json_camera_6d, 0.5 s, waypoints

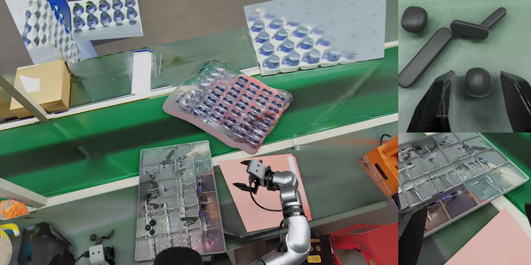R 146 149 958, -80 -5 60, 37 -83 42, 80. L -359 459 1035, -13 -29 95, 98 -19 8, 36. Camera 1138, -1 -45 -90
{"right": {"position": [0.146, 0.149, 0.958], "rotation": [-0.477, -0.555, -0.681, 0.371, -0.830, 0.417], "gripper": 0.080}, "left": {"position": [-0.359, 0.459, 1.035], "rotation": [-0.158, -0.938, -0.309, 0.979, -0.190, 0.076], "gripper": 0.036}}

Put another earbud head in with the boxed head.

{"right": {"position": [0.146, 0.149, 0.958], "rotation": [-0.478, -0.556, -0.680, 0.372, -0.830, 0.417], "gripper": 0.080}, "left": {"position": [-0.360, 0.459, 1.039], "rotation": [-0.149, -0.936, -0.319, 0.980, -0.183, 0.079], "gripper": 0.035}}
